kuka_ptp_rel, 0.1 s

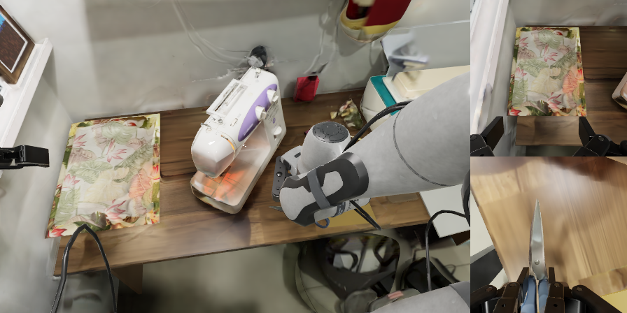R joints 4 -2 10 -163 1 161 -61, 352 -223 63, 0 1 -100, 95 -30 -1, 26. L joints 5 -63 6 -161 2 127 6, 353 365 404, 49 0 -87, 2 -100 1, 88. Camera -7 2 867, 58 -6 -81, -12 -99 -1

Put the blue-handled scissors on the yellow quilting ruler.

R: PTP_REL {A1 -1.33, A2 1.05, A3 -1.17, A4 1.59, A5 -0.08, A6 -0.68, A7 3.68}
R: GRIP(0.2)
